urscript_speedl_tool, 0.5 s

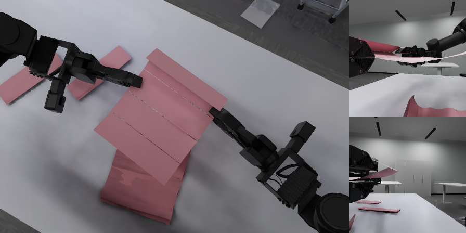R 95 579 113, -72 0 69, 0 100 -1, 21. L -93 579 188, 96 0 -27, 0 100 0, 1. Camera 748, 0 98 17, 100 0 0

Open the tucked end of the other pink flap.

speedl(in_tool([0.093, 0.000, 0.010, -0.01, -0.01, -0.01]), a=5) # right
rq_move(237) # right
speedl(in_tool([0.000, 0.000, 0.000, 0.00, 0.00, 0.00]), a=5) # left
rq_move(255) # left
